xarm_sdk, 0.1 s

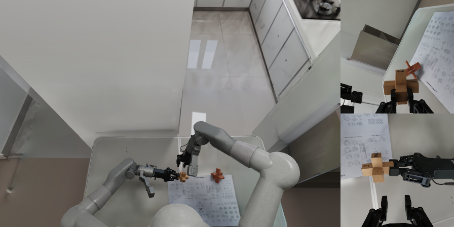R 364 -40 253, -30 31 -90, 7 95 30, 27. L 315 -13 187, -14 -97 -18, -49 22 -84, 17. Camera 79 29 1342, 48 -1 -88, -2 -100 0
right.set_servo_cartesian([363.6, -39.6, 253.4, 161.4, -17.9, -178.5])
right.set_gripper_position(325)
left.set_servo_cartesian([314.6, -12.7, 187.1, -101.9, -30.5, 178.2])
left.set_gripper_position(210)

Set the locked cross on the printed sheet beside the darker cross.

right.set_servo_cartesian([363.1, -38.9, 254.0, 161.4, -17.6, -178.5])
right.set_gripper_position(323)
left.set_servo_cartesian([311.1, -50.0, 163.6, -108.8, -34.5, 182.4])
left.set_gripper_position(34)
